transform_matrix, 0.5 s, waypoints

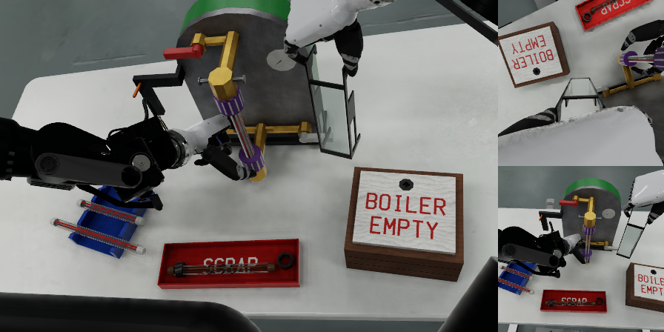R 455 -154 259, -11 4 -99, 34 94 0, 52, tips -42 116 190, -42 183 204, -49 122 152, -69 128 142, -89 134 133. L 439 -13 78, 10 -68 -72, 98 19 -5, 51, tips 37 87 198, 40 170 210, 44 111 154, 66 116 149, 87 119 142. Camera 6 -209 714, 53 25 -81, 13 -97 -22
right matrix: -0.934 0.339 -0.114 0.455 0.337 0.941 0.043 -0.154 0.122 0.002 -0.993 0.259; gripper: 0.052; thumb: -0.042 0.116 0.190; index: -0.042 0.183 0.204; middle: -0.049 0.122 0.152; ring: -0.069 0.128 0.142; little: -0.089 0.134 0.133
left matrix: -0.174 0.980 0.100 0.439 0.703 0.195 -0.684 -0.013 -0.690 -0.049 -0.722 0.078; gripper: 0.051; thumb: 0.037 0.087 0.198; index: 0.040 0.170 0.210; middle: 0.044 0.111 0.154; ring: 0.066 0.116 0.149; little: 0.087 0.119 0.142

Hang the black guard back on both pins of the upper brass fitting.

right matrix: -0.958 0.266 -0.103 0.430 0.264 0.964 0.035 -0.139 0.109 0.007 -0.994 0.266; gripper: 0.036; thumb: -0.042 0.115 0.191; index: -0.042 0.184 0.204; middle: -0.049 0.122 0.151
left matrix: -0.174 0.980 0.100 0.439 0.701 0.194 -0.686 -0.013 -0.692 -0.050 -0.721 0.078; gripper: 0.058
